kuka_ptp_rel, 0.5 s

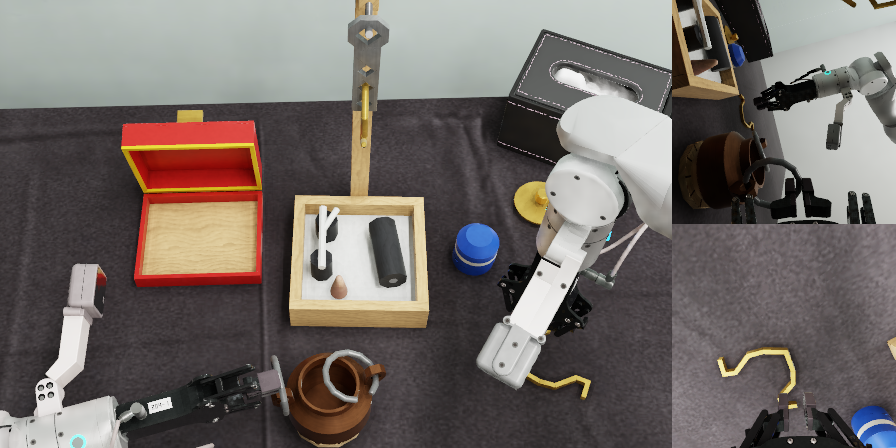R joints 97 28 -128 -66 9 -23 57, 494 -191 49, -3 2 -100, 52 85 0, 15. L joints -52 55 97 -84 -124 15 -51, 396 73 120, 30 -95 0, -20 -7 98, 7. Camera 89 13 838, 56 0 -83, 1 -100 0

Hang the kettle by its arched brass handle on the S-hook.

R: GRIP(13.8)
L: PTP_REL {A1 0.24, A2 0.17, A3 0.04, A4 -0.42, A5 3.20, A6 -4.13, A7 -0.73}
L: GRIP(0.0)
